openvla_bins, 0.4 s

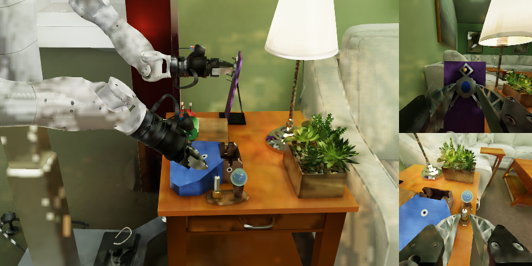R 4 85 999, 71 50 49, 24 47 -85, 28. L 115 -236 1395, 100 2 -2, -2 47 -88, 39. Camera 681, 0 -87 -49

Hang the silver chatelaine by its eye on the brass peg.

128 128 128 128 128 128 66 131 131 130 128 128 128 68
